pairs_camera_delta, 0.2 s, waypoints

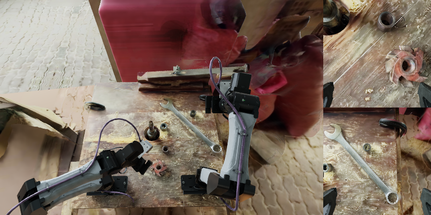R 243 -10 754, 0 0 100, 100 0 0, 90. L -85 241 859, 45 15 88, 70 55 -45, 90. Camera 977, 1 -49 -87

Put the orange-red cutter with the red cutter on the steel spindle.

L: position x=+37 y=+24 z=+15 rotation rx=+1.3 ry=+1.6 rz=-1.9
